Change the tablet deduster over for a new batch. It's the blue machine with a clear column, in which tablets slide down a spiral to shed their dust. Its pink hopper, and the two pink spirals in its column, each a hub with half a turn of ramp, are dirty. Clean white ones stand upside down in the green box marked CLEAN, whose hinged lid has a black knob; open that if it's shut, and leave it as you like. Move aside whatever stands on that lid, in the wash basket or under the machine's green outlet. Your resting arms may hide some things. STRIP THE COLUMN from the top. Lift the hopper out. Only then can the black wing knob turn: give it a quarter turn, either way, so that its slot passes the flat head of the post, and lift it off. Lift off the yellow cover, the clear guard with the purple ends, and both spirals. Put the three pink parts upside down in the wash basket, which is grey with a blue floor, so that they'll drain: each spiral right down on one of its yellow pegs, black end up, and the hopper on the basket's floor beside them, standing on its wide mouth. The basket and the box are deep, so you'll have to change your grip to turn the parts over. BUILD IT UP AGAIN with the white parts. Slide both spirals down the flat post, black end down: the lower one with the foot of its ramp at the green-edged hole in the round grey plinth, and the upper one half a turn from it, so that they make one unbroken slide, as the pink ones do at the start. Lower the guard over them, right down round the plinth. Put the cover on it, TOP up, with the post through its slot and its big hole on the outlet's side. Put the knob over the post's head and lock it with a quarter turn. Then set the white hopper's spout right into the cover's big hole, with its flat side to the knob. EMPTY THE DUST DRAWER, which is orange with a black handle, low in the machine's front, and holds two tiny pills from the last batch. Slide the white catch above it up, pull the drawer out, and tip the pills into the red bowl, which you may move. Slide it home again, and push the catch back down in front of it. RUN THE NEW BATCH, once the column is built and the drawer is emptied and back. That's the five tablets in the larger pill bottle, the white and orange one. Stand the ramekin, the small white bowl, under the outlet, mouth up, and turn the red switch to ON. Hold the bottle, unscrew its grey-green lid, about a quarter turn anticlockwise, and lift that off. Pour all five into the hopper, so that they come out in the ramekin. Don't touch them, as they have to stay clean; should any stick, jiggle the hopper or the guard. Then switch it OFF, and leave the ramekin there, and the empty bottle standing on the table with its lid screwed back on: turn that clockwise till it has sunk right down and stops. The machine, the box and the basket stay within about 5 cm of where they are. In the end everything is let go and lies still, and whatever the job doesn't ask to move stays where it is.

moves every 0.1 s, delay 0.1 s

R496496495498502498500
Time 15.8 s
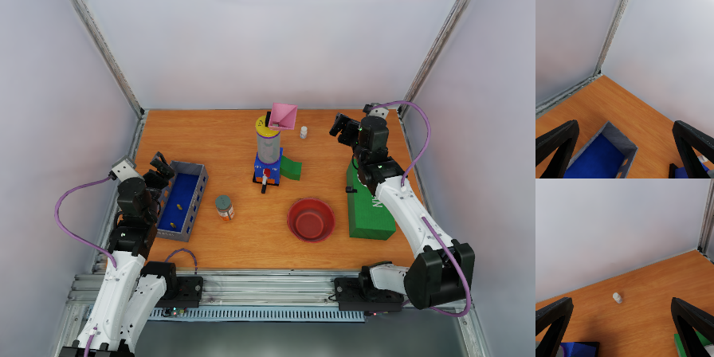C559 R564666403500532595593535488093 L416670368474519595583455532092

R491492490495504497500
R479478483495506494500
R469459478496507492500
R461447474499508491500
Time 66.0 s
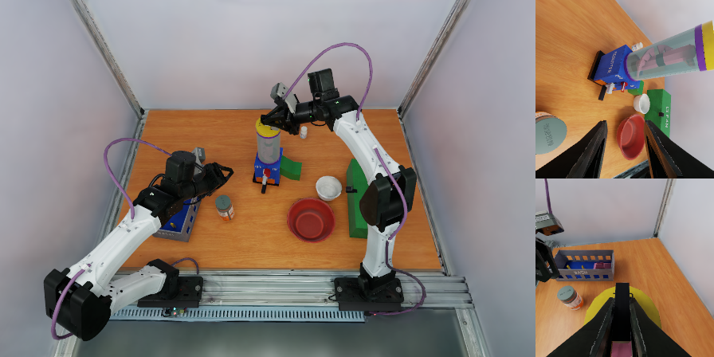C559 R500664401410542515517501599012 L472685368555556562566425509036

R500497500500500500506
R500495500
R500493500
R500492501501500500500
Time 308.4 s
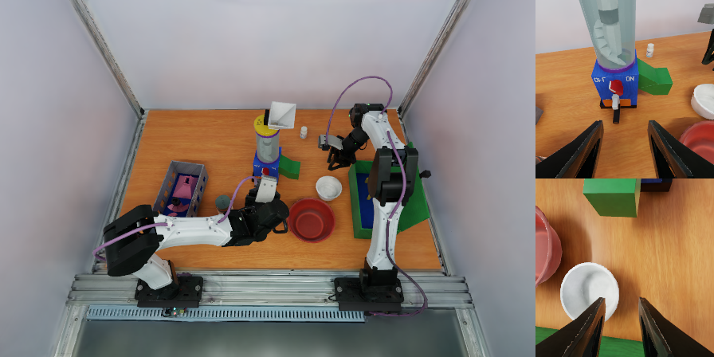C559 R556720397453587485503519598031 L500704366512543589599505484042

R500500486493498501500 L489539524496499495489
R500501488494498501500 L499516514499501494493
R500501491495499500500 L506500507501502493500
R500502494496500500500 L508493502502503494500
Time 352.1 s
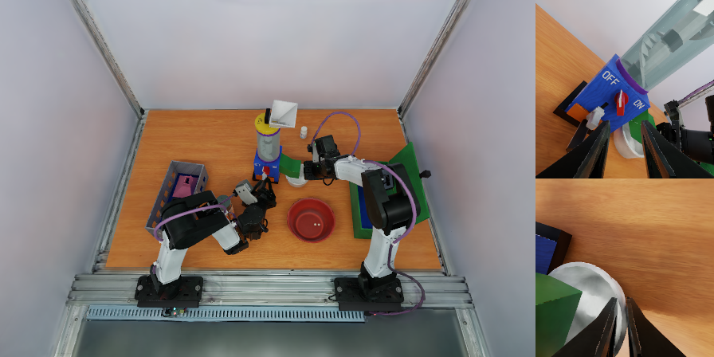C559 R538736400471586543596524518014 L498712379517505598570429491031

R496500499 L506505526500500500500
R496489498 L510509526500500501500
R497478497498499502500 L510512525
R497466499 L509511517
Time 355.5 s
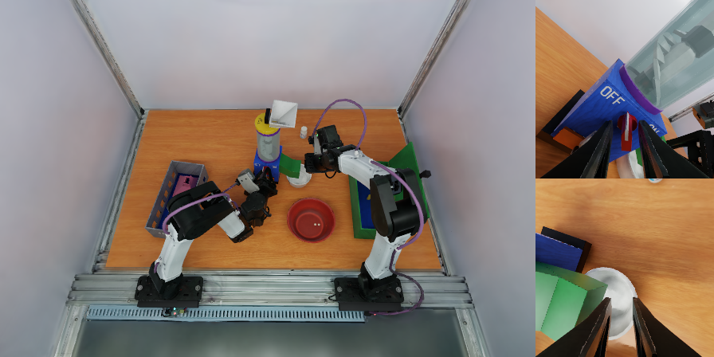C559 R538724400469585542595525519019 L499714390516505599570429492025

R500502499 L499500500500500500489
L500500499500500500491
L500500499500500500495
L499500500
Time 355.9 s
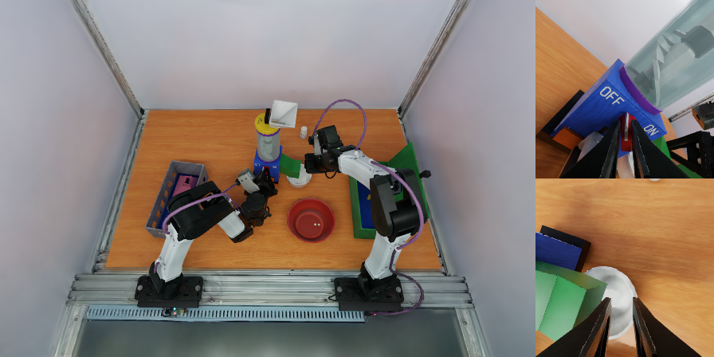C559 R538724400470586542595525519019 L499714390516505599570429492010

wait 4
L500501499500500502500
L500501499501500511500
L500500500503501520500
L499501500505501534500
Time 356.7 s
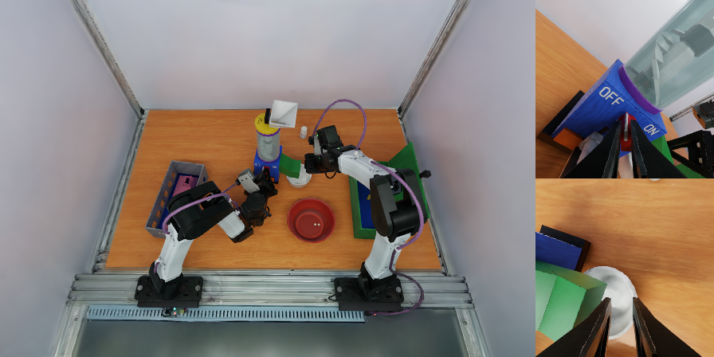C559 R538724400470586542595525519019 L499714390516505599573432492009

L498501500507501545500
L499501500508501552500
L498501500508501556500
L498502500508501557500
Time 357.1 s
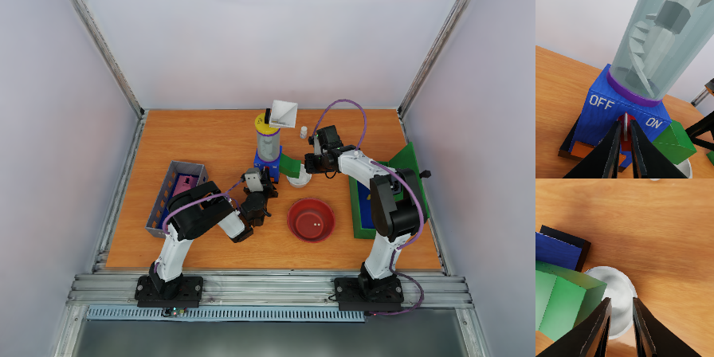C559 R538724400470586542595525519019 L499713390517505599592464486009

L498502500508501558500
L497502500509501559500
L497502500509500559500
L497502500509500558500
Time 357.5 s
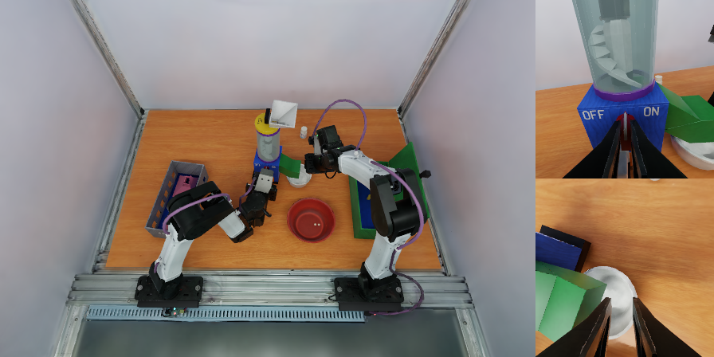C559 R538724400470586542595525519019 L500713390517505598597516482010

L497502500508500556500
L496502500507500546500
L496501500505499536500
L496501501503499523500
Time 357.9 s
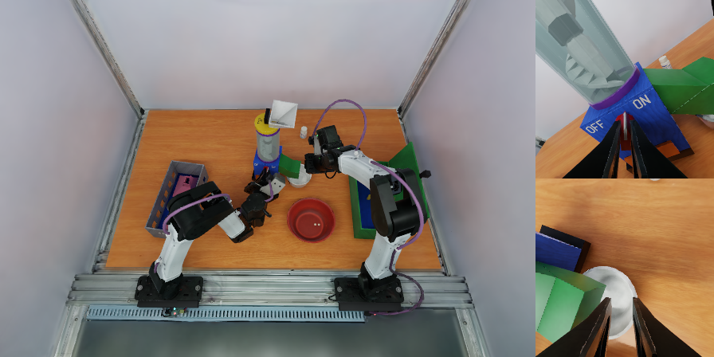C559 R538724400470586542595525519019 L500713389518505598577561483010

L496501501502498513500
L496500501501498507500
L496500501500498503500
L496500501
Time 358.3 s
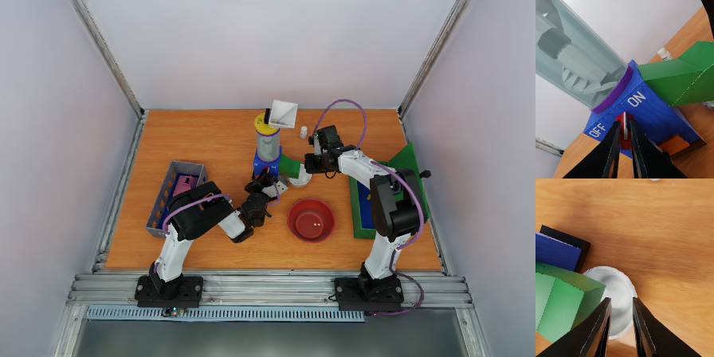C559 R538724400470586542595525519019 L500714389518506598567572484010

L496500501
L496500501500498501526
L496500501500498501526
L497500500500499500517
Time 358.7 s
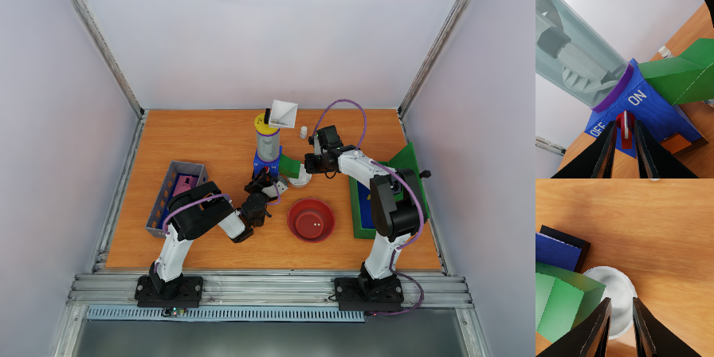C559 R538724400470586542595525519019 L500714389516506599567573485026

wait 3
L500499500
hold
L498497489500500499500
L496495477
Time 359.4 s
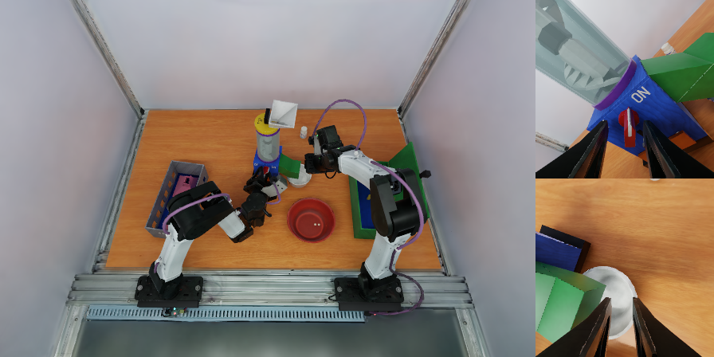C559 R538724400470586542595525519019 L499714390515506599566574486035

L496493467
L499485462502501496500
L502481474503500494500
L500483487503499494500
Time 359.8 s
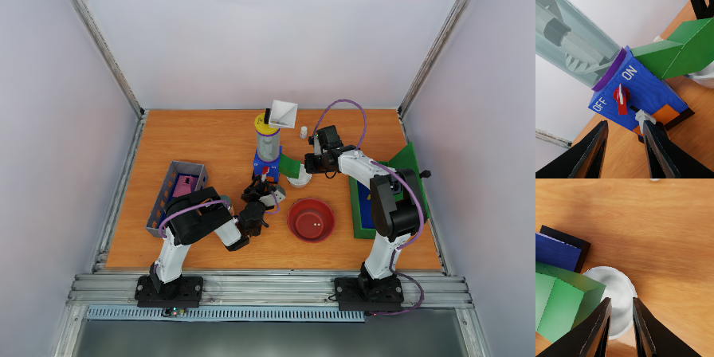C559 R538724400470586542595525519019 L497716381516509598562576483035

L499486497503498494500
L499488499502498494500
L499489499502499494500
L500489499502499494500
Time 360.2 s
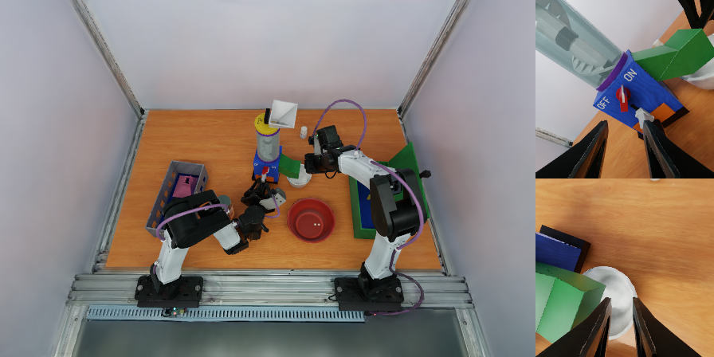C559 R538724400470586542595525519019 L497714379516508598563576483035

L500490499502499495500
L500492499502500496500
L500496499
hold
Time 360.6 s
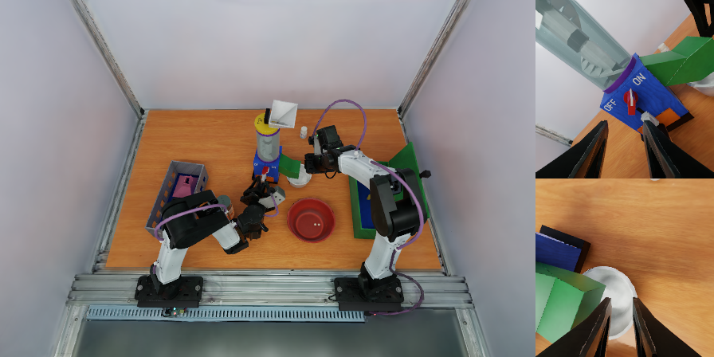C559 R538724400470586542595525519019 L497712379515506599567573486035

hold
hold
hold
hold
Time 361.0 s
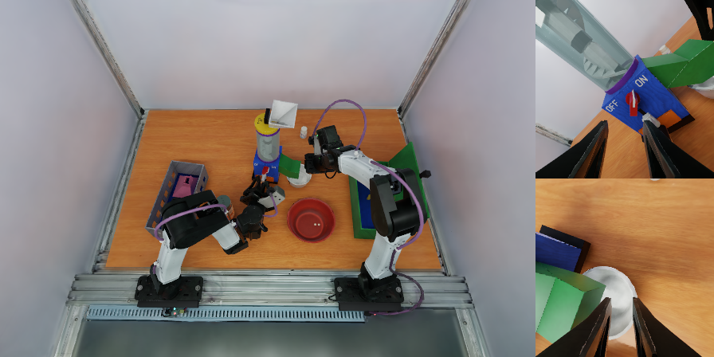C559 R538724400470586542595525519019 L497711379515505599568572486035

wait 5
L494507496492502505539
L488512492484504510539
L482511489479505511525
L482509488476505510500
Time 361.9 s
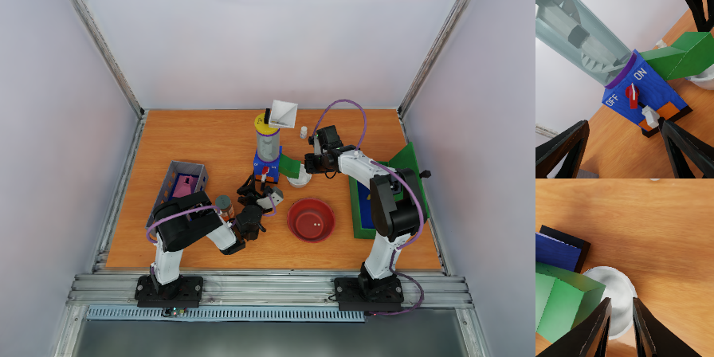C559 R538724400470586542595525519019 L495711377516511598565573481073

L480516488474504511500
L478526487471503513500
L477529485469502513500
L476526484468501512500
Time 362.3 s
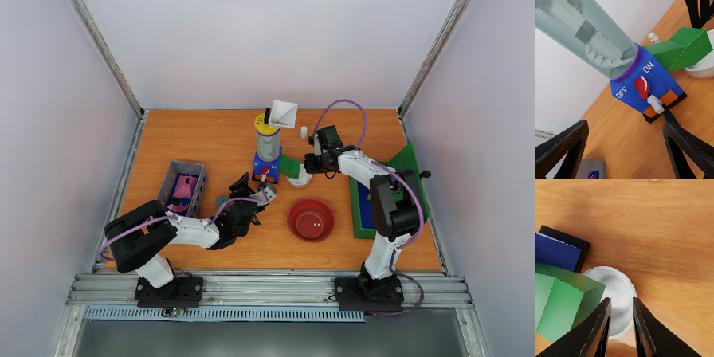C559 R538724400470586542595525519019 L490708374520529594562571465073

L477518484467499509500
L477513483466497507500
L474512480463495506500
L471513477460493506500
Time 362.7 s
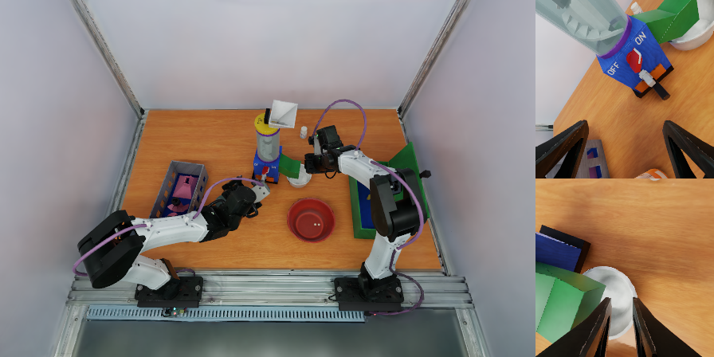C559 R538724400470586542595525519019 L485708371518553583559562448073

L467512473456490505500
L465510469453488504500
L463507466450484503500
L462508463446481503500
